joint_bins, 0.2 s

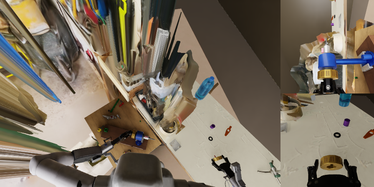R joints 48 104 -133 -85 85 -59 29, 191 -515 31, 81 30 -50, 35 -93 0, 70. L joints -45 68 110 -107 41 7 47, 318 87 99, 58 -81 -1, -1 0 -100, 24. Camera 37 12 1202, 47 2 -88, 5 -100 1

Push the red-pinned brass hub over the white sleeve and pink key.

128 126 128 128 127 128 126 250 128 128 128 128 128 128 128 0
